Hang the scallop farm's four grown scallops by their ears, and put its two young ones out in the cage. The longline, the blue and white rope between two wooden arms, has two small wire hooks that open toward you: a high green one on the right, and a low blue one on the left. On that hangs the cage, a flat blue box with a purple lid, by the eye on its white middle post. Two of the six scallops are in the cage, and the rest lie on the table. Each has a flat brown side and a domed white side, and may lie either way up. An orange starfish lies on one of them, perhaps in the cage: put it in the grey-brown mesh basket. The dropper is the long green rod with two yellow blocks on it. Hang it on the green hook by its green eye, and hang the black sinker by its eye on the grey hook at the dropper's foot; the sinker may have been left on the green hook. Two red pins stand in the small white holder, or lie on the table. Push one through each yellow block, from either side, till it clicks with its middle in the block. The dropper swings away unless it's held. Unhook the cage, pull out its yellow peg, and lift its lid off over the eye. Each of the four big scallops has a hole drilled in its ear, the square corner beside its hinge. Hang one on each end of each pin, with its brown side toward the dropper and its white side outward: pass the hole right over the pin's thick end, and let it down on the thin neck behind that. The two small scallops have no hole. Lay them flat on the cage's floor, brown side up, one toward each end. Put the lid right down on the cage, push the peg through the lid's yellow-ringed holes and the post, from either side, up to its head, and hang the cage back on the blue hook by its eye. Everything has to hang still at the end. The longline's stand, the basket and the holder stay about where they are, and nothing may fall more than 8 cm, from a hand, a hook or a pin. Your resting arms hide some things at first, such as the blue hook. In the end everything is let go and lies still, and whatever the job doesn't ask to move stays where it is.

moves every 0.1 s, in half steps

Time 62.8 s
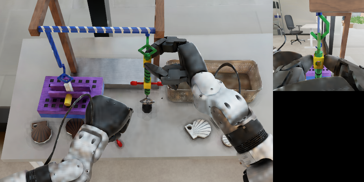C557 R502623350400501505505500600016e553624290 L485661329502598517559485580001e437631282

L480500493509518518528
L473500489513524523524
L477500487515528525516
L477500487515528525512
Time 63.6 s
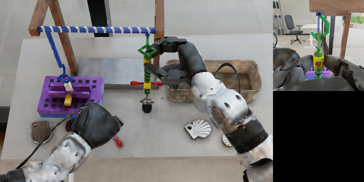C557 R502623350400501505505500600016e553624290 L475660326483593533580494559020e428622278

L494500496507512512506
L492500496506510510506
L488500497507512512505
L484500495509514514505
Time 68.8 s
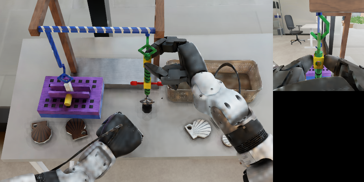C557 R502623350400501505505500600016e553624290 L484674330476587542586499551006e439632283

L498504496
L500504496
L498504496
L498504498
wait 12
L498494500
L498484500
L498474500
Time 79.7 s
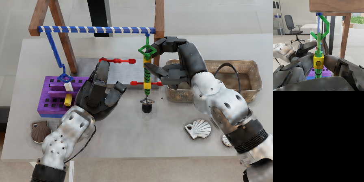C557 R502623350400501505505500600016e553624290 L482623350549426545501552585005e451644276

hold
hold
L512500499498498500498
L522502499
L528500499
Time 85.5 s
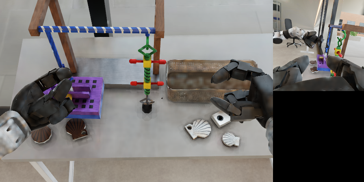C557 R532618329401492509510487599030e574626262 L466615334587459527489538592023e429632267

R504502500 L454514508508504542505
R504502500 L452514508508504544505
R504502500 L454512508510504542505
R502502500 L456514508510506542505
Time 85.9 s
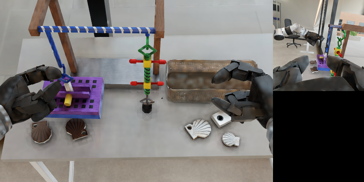C557 R533618329401492510511487599030e575626262 L460617335597484518487528595023e425626269

L456512508510506542505
L454510510510504542505
L454510508510504542505
L454510508512504541505
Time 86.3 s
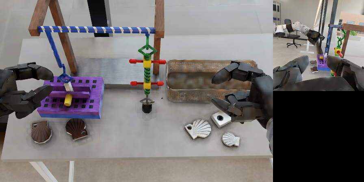C557 R533618329401492510511488599030e575626262 L455620336599507511487519597023e423619269

L454508508514504543505
L454508510512504543505
L457510512512504543505
L459512516512504543505
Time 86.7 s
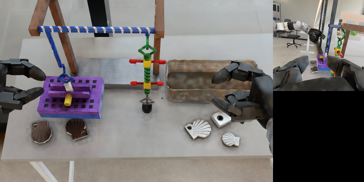C557 R533618329401492510511488599030e575626262 L450623337595531506490510599023e422615271

L469526528514504543505
L478538539514504543505
L488548549512504541505
L492550546508502538505
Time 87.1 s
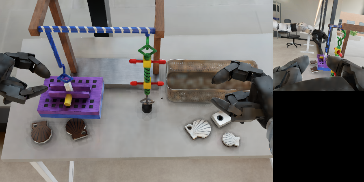C557 R533618329401492510511488599030e575626262 L450630343585552503496500600023e424615276

L492546542508500532505
L485528527505496520505
L485520525507496516505
L485514523507496514505
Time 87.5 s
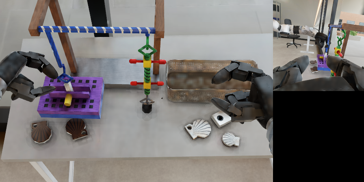C557 R533618329401492510511488599030e575626262 L451636347579561502498498600023e427617280

L489514525507498514505
L487512521505496512505
L489510519504496510505
L489508517504496508505
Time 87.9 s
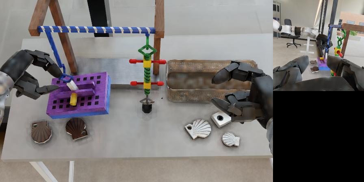C557 R533618329401492510511488599030e575626262 L452640350574567502500496600023e429618283

L487504517504496508505
L487504517504496508505
L487504515504496508505
L485500511504496506505
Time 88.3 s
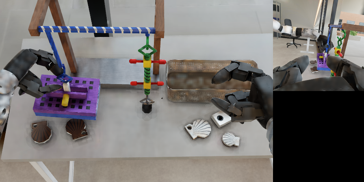C557 R533618329401492510511488599030e575626262 L453642352571570502502495600023e431618285

L484494507504494502505
L484492507504494500505
L486490507504494500505
L486490505502494500505
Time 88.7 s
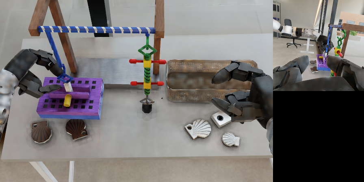C557 R533618329401492510511488599030e575626262 L452642352571571503501495600023e431618285

L488490505502496500505
L490494502502496500505
L494496502502498500505
L498498500500500500505
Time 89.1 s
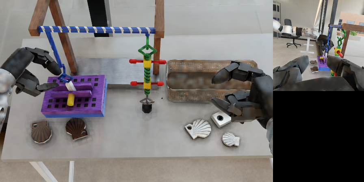C557 R533618329401492510511488599031e575626262 L451641353571571505499494600023e431618285

L500500500500500500505
L500500500500500500505
L500500500500500500505
L500500500500500500505
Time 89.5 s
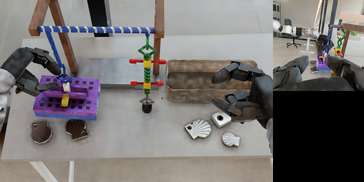C557 R533618329401492510511488599031e575626262 L451641353571570505499494600023e431618285

L500500500500500500505
L500500500500500500505
L510512498498500500511
L518520497498500500511
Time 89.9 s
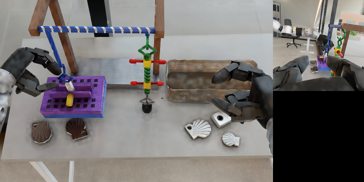C557 R533618329401492510511488599031e575626262 L451641353571571505499494600025e431618285

L520522497498500500510
L520522497498500500508
L518520497498500500507
L518520495496500500506
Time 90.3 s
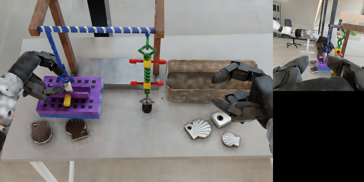C557 R533618329401492510511488599031e575626262 L454644353571570505499494600028e431620285

L514516495496500500506
L514516497498500500505
L516518497498500500505
L516518497498500500505
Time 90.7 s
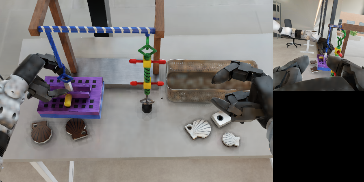C557 R533618329401492510511488599031e575626262 L456646353571570505498495600029e432621285

L512514497498502500505
L508510498498502500505
L504508498498502500505
L504506498498500500505
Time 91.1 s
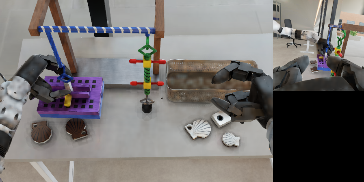C557 R533618329401492510511488599031e575626262 L456647353571571505498495600029e432621285

L504506498498500500505
L504504498498500500505
L504504498500500500505
L502504498500500500505
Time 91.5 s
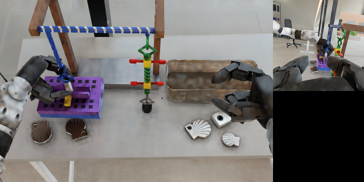C557 R533618329401492510511488599031e575626262 L457647352571571504499495600029e432621285

L500502500500500500505
L500500500500500500505
L500500500500500500505
L500498500500500500470
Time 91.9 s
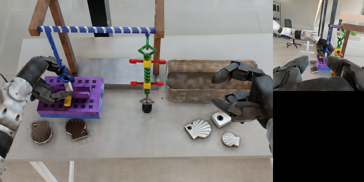C557 R533618329401492510511488599031e575626262 L457648352571571504499495600029e432622285

L500500500500500500470
L500500500500500500479
L500500500500500500492
L500498500500500500492
L500500500500500500492
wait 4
L500492498
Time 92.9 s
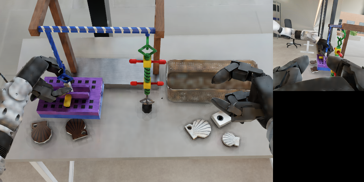C557 R533618329401492510511488599031e575626262 L457648352571571504498495600011e432621284

L500486494
L499480486
L501478482
L501482474
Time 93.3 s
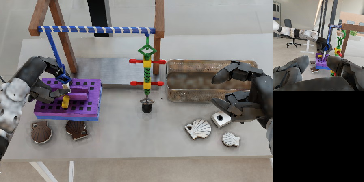C557 R533618329401492510511488599031e575626262 L457646350569572504499496600011e430621282

L500486468
L508494450
L515496439504498496492
L531500432506498496492
